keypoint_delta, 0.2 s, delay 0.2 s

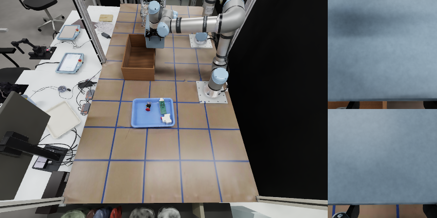R -46 734 1444, 1 95 -32, -100 1 -1, 88. L -45 735 1104, 0 95 32, 100 0 1, 88. Camera 999, 4 86 50, 100 -4 0

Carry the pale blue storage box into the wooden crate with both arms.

R474498470500500499500499498 L474498475500500502500500501
